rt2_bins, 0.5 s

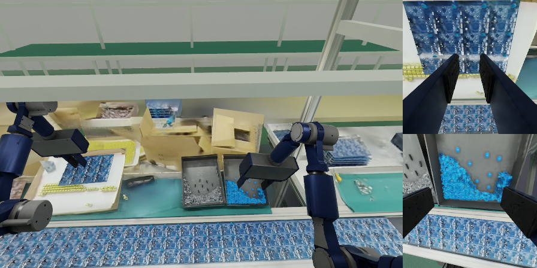R 569 -185 122, 24 19 -95, 5 -98 -19, 86. L 655 471 157, 24 -5 -97, 5 -100 6, 26. Base. Camera 115 0 687, 81 -1 -59, -1 -100 -1

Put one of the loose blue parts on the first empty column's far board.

0 128 128 128 128 128 128 0 102 128 142 128 129 128 177 128 128 128
